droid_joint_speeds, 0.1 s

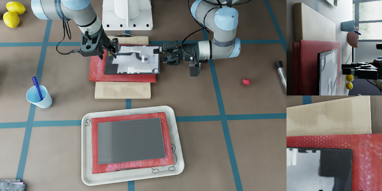R joints 22 -64 105 -75 106 83, 325 -86 63, 2 23 -97, -10 -97 -24, 60. L joints -29 -109 -98 -8 -240 76, 346 120 90, -10 -95 -28, -3 -28 96, 61. Camera 850 2 799, -41 7 -91, 6 100 5

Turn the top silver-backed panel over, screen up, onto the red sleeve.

[0.03, -0.19, 0.09, 0.23, 0.03, 0.02, 0.31, -0.01, 0.01, -0.01, 0.01, 0.02, -0.02, 0.77]
